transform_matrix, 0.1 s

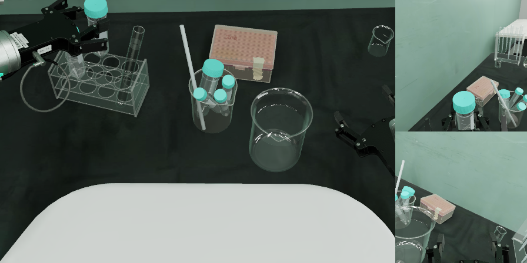R 505 -233 148, 93 35 -9, 36 -87 33, 71. L 622 165 207, 63 -75 -20, -77 -64 -2, 27. Camera -16 1 839, 57 1 -82, 1 -100 0
right matrix: -0.036 0.362 0.931 0.505 0.341 -0.872 0.352 -0.233 0.939 0.330 -0.092 0.148; gripper: 0.071
left matrix: 0.107 -0.767 0.633 0.622 -0.166 -0.641 -0.749 0.165 0.980 -0.025 -0.196 0.207; gripper: 0.027

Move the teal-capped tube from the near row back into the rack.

right matrix: -0.036 0.362 0.932 0.505 0.341 -0.872 0.352 -0.233 0.939 0.330 -0.092 0.148
left matrix: 0.109 -0.769 0.630 0.623 -0.163 -0.639 -0.752 0.163 0.981 -0.021 -0.195 0.197; gripper: 0.017
